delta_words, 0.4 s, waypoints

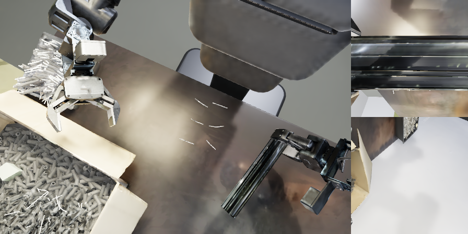R -185 598 123, 18 14 -97, -84 -49 -23, 107. L 277 751 136, -59 68 43, -56 -73 39, 76. Camera 849, 0 96 26, 100 0 0

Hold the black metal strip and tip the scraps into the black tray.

R right 46 down 14 away 7 tipnear 9 ccw 11 tipleft 9 L left 4 up 19 away 5 tipaway 11 cw 10 tipleft 10 close 40
